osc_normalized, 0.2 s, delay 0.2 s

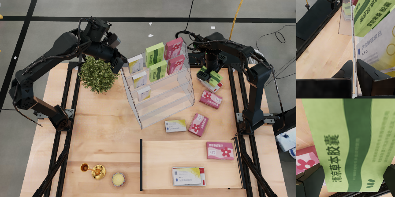R 267 -305 68, -22 -24 -95, 72 -70 1, 65. L 195 126 323, 15 -71 -69, -86 -44 27, 3. Camera -291 17 1058, 39 2 -92, 2 -100 -1

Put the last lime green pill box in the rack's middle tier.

[-0.195, 0.061, 0.212, 0.193, -0.215, 0.049, -0.47, 0.000, 0.000, 0.000, 0.000, 0.000, 0.000, 1.00]
